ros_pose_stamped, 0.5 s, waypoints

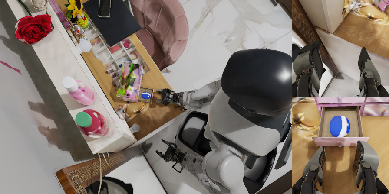R 385 12 30, 88 32 -36, 34 -94 0, 50. L 227 270 112, 94 0 -34, 0 -100 0, 57. Camera 285 322 1508, 10 -18 -98, -88 -48 0
right_pose: {position: {x: 0.3846, y: 0.0121, z: 0.0297}, orientation: {x: -0.812, y: -0.140, z: -0.558, w: 0.099}}
right_gripper: {position: 0.0499}
left_pose: {position: {x: 0.2271, y: 0.2700, z: 0.1124}, orientation: {x: -0.817, y: -0.002, z: -0.576, w: 0.001}}
left_gripper: {position: 0.0575}

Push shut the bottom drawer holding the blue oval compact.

right_pose: {position: {x: 0.4133, y: 0.0222, z: 0.0297}, orientation: {x: -0.812, y: -0.140, z: -0.558, w: 0.099}}
right_gripper: {position: 0.0203}
left_pose: {position: {x: 0.2262, y: 0.2693, z: 0.1124}, orientation: {x: -0.817, y: -0.002, z: -0.577, w: 0.001}}
left_gripper: {position: 0.0585}
